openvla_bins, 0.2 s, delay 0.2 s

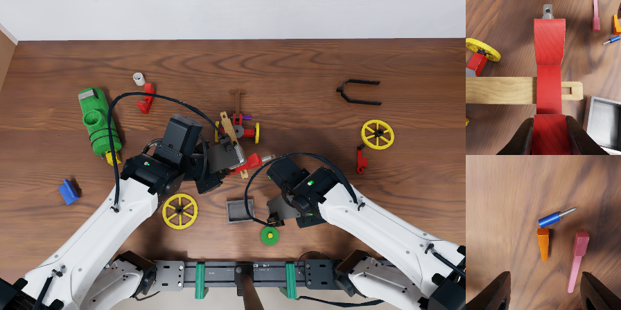R 190 134 713, 21 25 94, -22 -93 30, 44. L -11 30 655, 63 4 78, 32 90 -30, 20. Camera 794, 0 -34 -94

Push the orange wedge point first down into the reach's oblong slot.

128 128 128 128 128 128 121 128 128 126 130 126 119 12
